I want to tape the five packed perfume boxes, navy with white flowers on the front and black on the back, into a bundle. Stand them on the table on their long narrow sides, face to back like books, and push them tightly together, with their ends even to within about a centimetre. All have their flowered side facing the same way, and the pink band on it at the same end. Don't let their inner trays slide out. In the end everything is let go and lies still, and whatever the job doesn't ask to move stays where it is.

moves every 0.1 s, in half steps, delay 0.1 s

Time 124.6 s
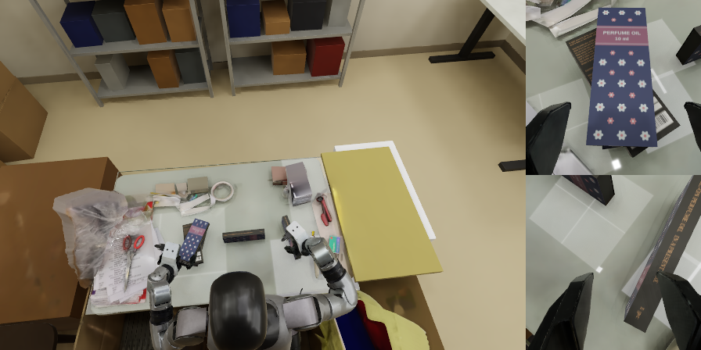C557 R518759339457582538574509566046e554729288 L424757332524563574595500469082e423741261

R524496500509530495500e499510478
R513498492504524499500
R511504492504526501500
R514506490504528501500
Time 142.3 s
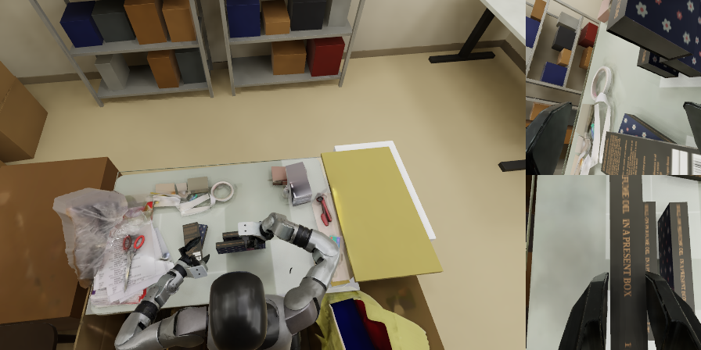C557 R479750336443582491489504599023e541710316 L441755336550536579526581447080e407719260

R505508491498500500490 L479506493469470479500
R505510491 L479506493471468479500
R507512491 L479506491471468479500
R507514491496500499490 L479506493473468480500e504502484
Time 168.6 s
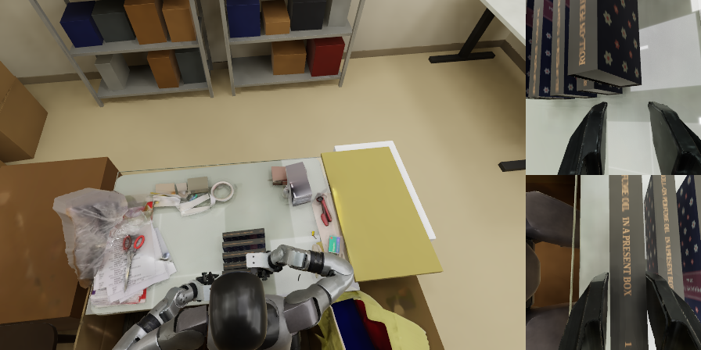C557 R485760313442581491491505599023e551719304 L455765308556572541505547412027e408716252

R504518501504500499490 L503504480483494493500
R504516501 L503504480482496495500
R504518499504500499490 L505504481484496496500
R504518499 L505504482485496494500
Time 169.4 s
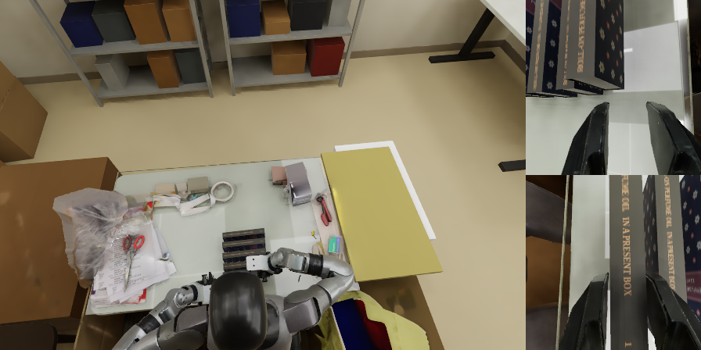C557 R485763314442581494489500599023e551720303 L455766305557575535509537407025e407715252

R505506497 L501502492494498497500
R504506499 L501500494
R503504496 L501500494
L501502496
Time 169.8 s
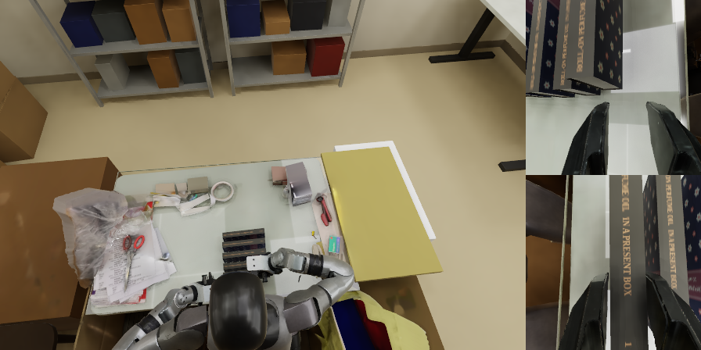C557 R485764313443582494490500599023e551720302 L455766304557575534510535407025e407715252

hold
hold
hold
R498516500 L504502499
R496530499 L506504499
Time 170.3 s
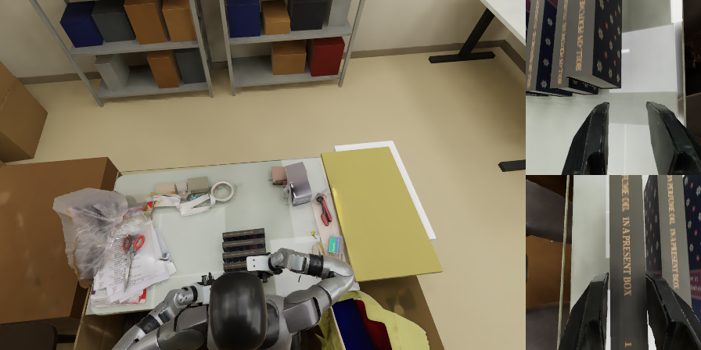C557 R485764313443582494490500599023e551721302 L455767304557575533510534406025e407715252

R496536501 L508506499500502500494
R496532501 L508508499502502500494
R496524501 L506510499502500500494
R496518501 L506512499
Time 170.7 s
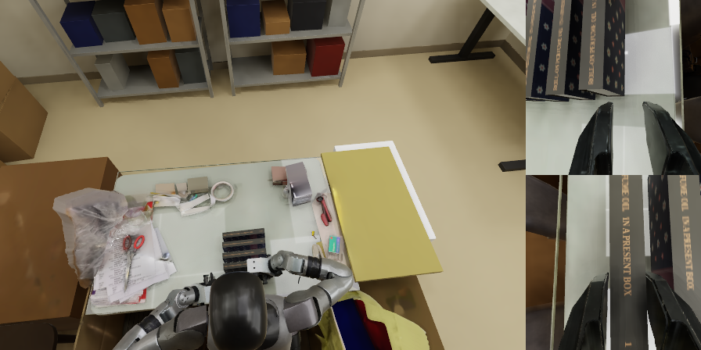C557 R485770313443582494490501600023e551723301 L457767303558574533510533406019e408716252

R496508499 L506512501502500502495
R496504499 L506512501
R498502498500500500514 L506514499502500502495
R498502498500500500508 L506514499
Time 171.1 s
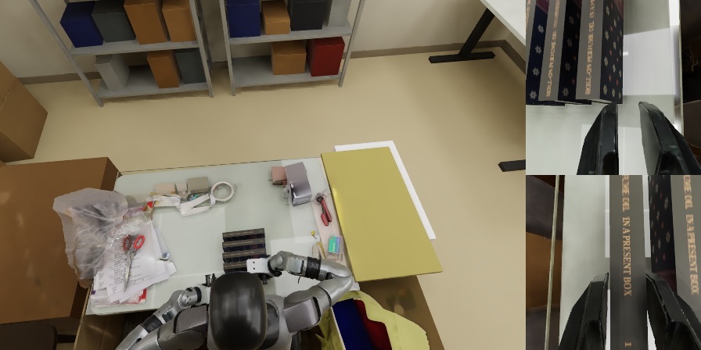C557 R485771313443582494490500599025e551723301 L459769303558574533510533406014e408718252

R500490498 L506514499
R502478498 L506512499
R504464501 L506512499
R506456501 L506512501
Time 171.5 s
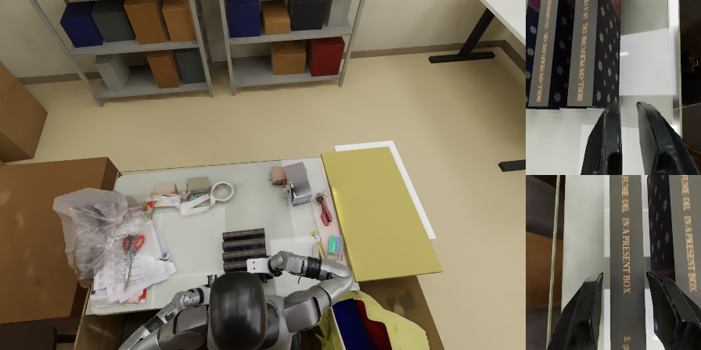C557 R485770314443582495490499600031e551722301 L460771303558574533511533406011e409720252

R511456494502500500500 L506512501502502502495
R514456488506500501500 L506512501500502502495
R519466481512500504491 L508512501
R522476473516500504491 L508512501
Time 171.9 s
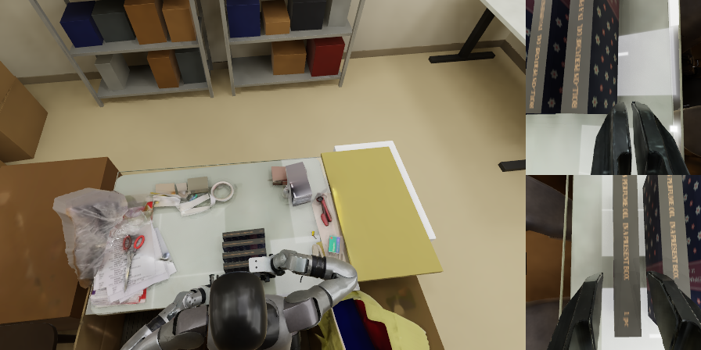C557 R488763313443582497490497599029e554719300 L462772303558574533510534406004e410722253

R523490469521498507487 L506514499
R519494470527496508492 L506514499
R515510480531496509490 L508514501502500502496
R508522485531496511493 L508512503
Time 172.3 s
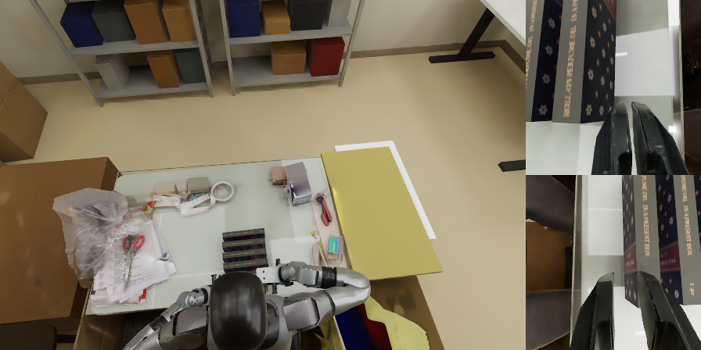C557 R493762307442581507491485598014e560715292 L463774303558574533510533406002e411725253

R501534494527496508494 L506512503
R498540502521496505500 L505512505
R497544504516498504495 L505512505
R500548500510498503500 L507512505
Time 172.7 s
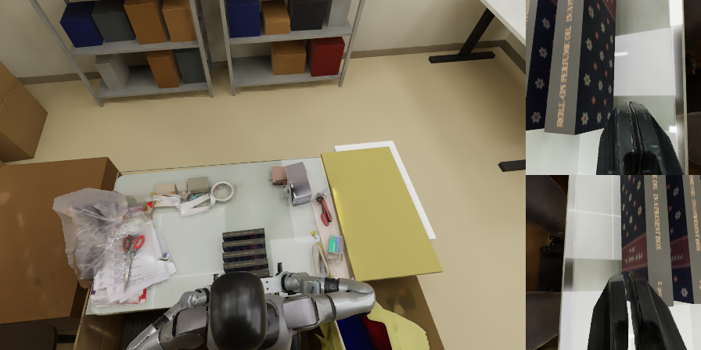C557 R494768307438576519491469595001e562715286 L464776304558574533511533406000e412727254

R500548498 L508512503
R498548498 L508512503
R499534508 L502510514
R499518520 L498506528
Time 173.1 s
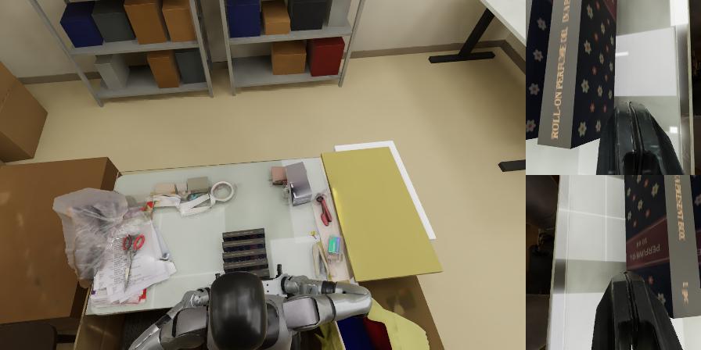C557 R494775308437575522491465593000e560719285 L465778305558574533511534406000e413729255

R498506528 L497504534
R496502530 L497502534
R496502530 L497502534
R495502532 L497502536
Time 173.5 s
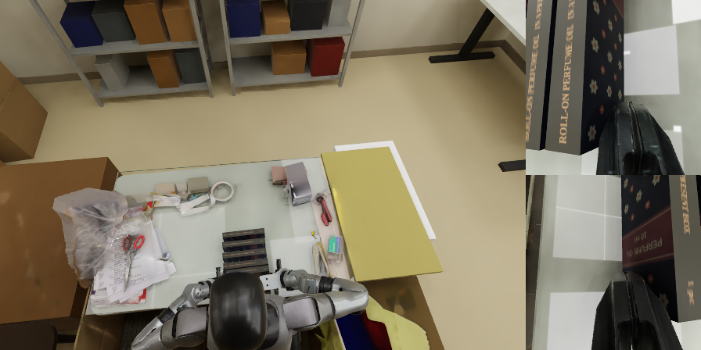C557 R493776314437575522490465593000e559721288 L465778311558575533509534407000e414732259

R495502532 L496500538
R495502534 L494500538
R495502532 L495500536
R498500528 L495500534
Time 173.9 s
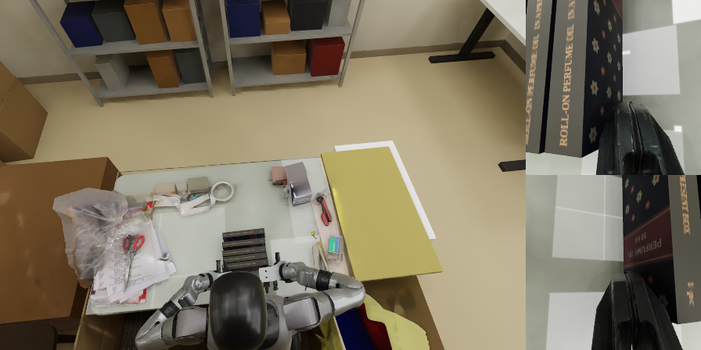C557 R492777320437575521490465593000e557722291 L464778317557575533509534406000e414734264

R499500522 L498498528
R498500514 L497498518
R496500514 L500498516
R496498514 L499496518e509510507
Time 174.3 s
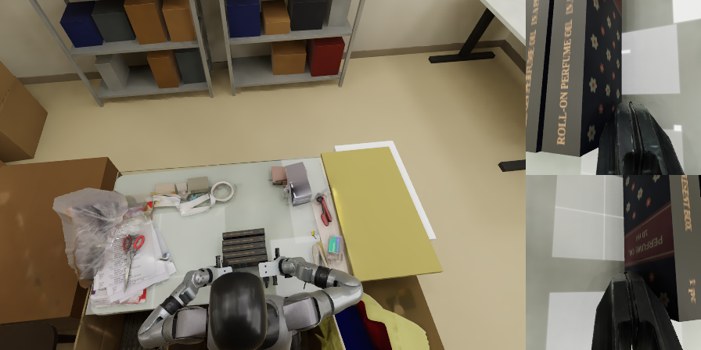C557 R492777323438575521490466593000e556722293 L464779320557575532510533406000e415735267

R496498514 L499496520
R496498512 L497494522
R496498514 L493496521
R498496514 L497494522
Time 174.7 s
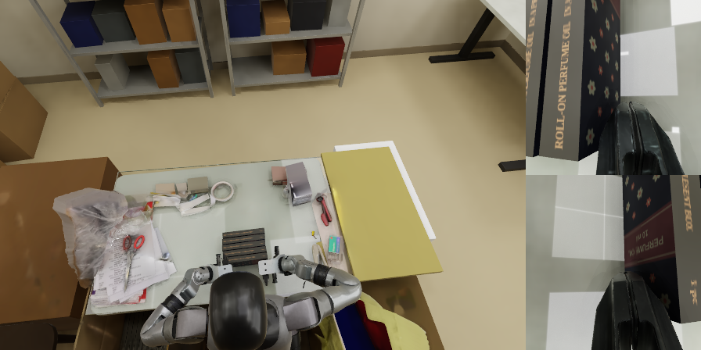C557 R492777325438575521490466593000e556723294 L464779322558575531510532406000e416736268

R498496512 L497496518
R497496508 L498494516
R497498506 L498496512
R497498504 L499494510
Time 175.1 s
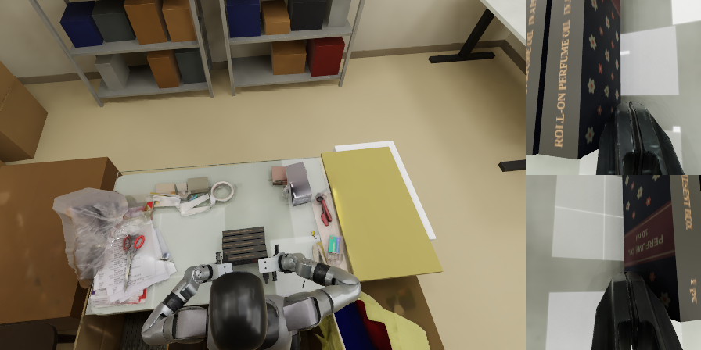C557 R492777327438576520490466594000e555723294 L464779323558575531510532406000e416736269

R497498504 L499494510
R498496502 L499494510
R498496502 L499494510
L499496506
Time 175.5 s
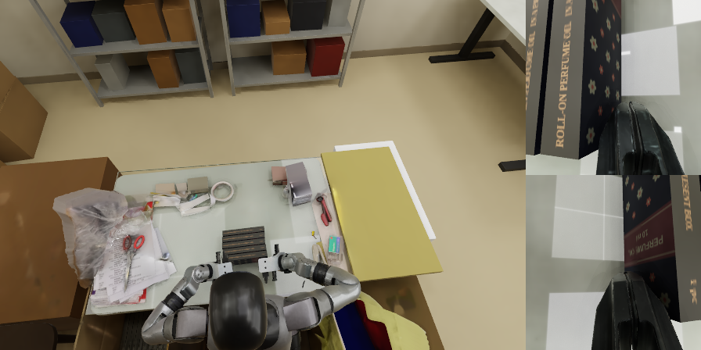C557 R492777327437575521490466594000e555723294 L464779324558575532510533406000e416736269

L499498504
hold
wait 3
R501492490 L499490490
R505484479 L501482478
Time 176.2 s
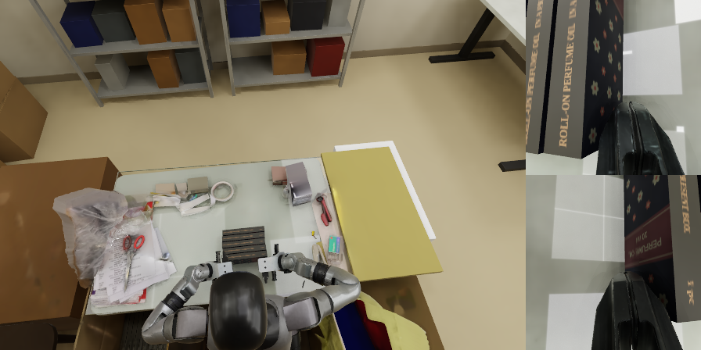C557 R492776327437575521490466594000e556722294 L464778324558575533510534406000e416736269

R515464468 L493462465
R523448465 L485446461
R533432470500500500518 L475430464498500498518
R536424475500500502518 L468422469499500496518
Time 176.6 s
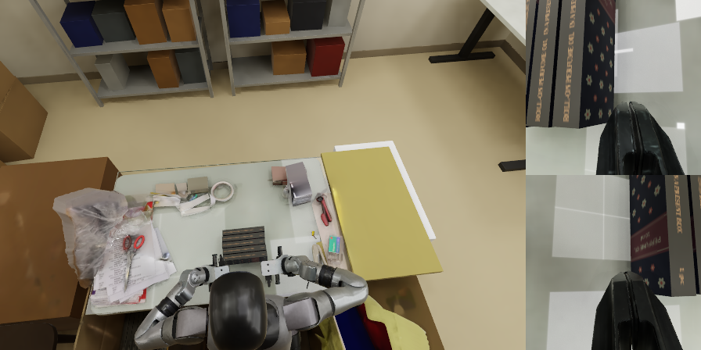C557 R495770322438575521490466593002e559716291 L461772319556575534509535407002e413732264

R535428483500500502535 L465426477499500496534
R526434488499498504523 L468432483499502496524
R513460494499498506512 L485456492501502496512
R503482494 L495478495
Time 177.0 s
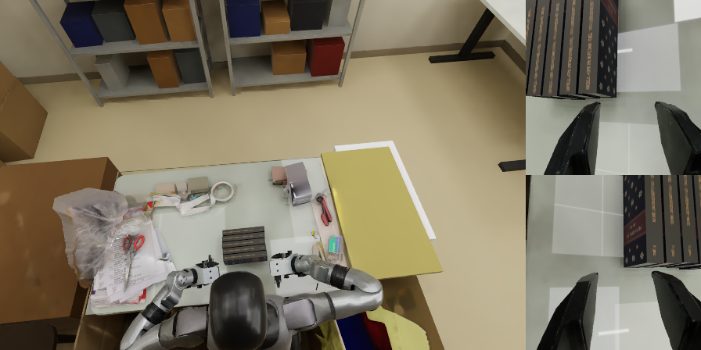C557 R502758320439576522490465593039e564703287 L454760316557575534510535407039e409724259

R499498496 L501496496
R506504499 L501502492
R506504501 L501504492
R508506501 L501504492
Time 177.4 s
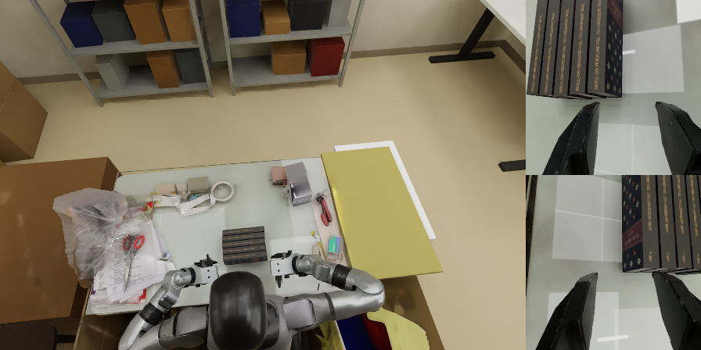C557 R502756320436574521490465593039e564701286 L454758316557574535510536407039e408723259

R506504501 L501502494
R504502499 L501502496
R500502498
hold
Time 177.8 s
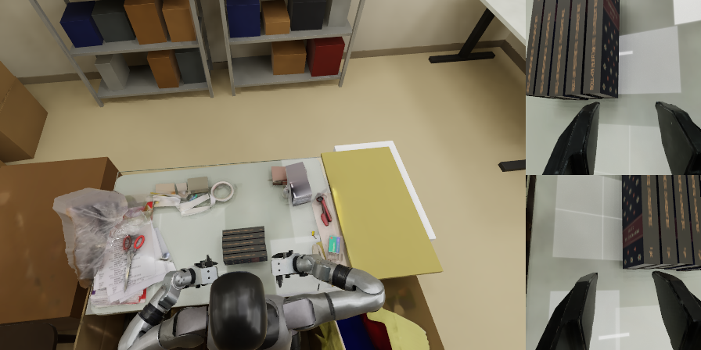C557 R503757320437575521490465593039e564701286 L454758315558574533510535407039e408722259

hold
hold
hold
hold
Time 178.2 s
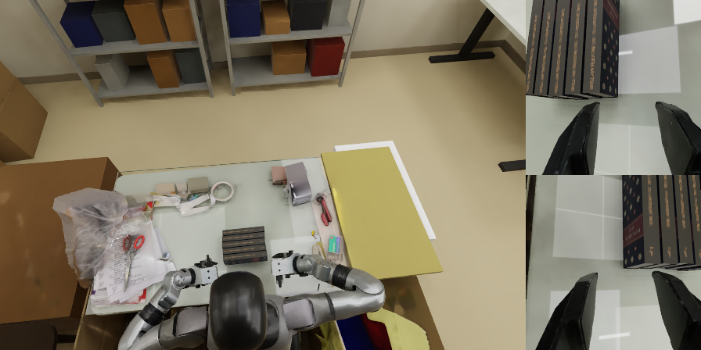C557 R502757320437575521490465593039e564701286 L454758315558575533510534407039e408722259

hold
hold
hold
hold
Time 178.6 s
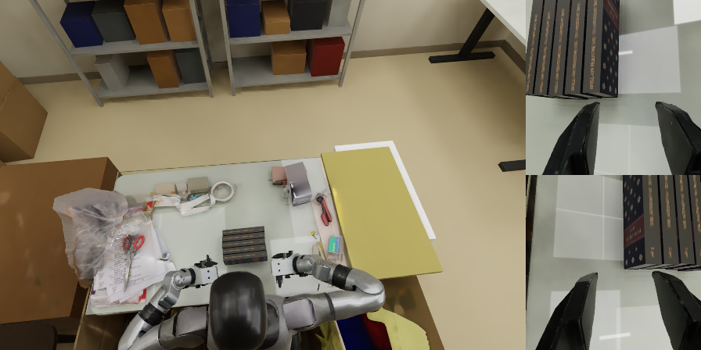C557 R502757319437575521491466593039e564701286 L454758315558575533510534407039e408722259

hold
hold
hold
hold
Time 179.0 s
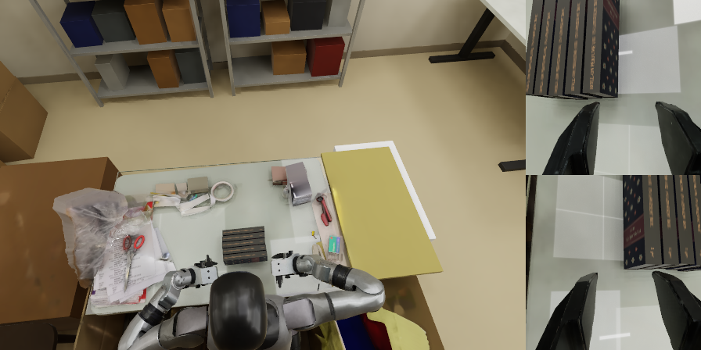C557 R502757319437575521491466593039e564701286 L454758315558575533510534407039e408722259

done
